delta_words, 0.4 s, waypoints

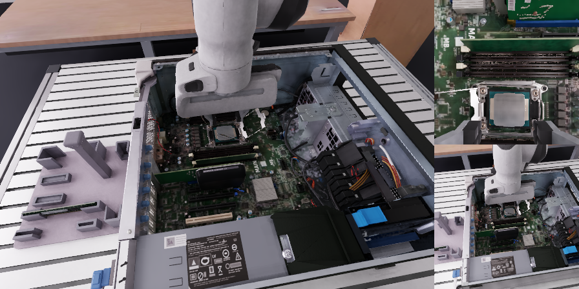R 21 352 320, 4 100 1, -99 4 -14, 45. Camera 434, 0 82 58, 100 0 0

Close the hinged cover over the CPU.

R right 21 up 15 away 2 tipright 1 open 33
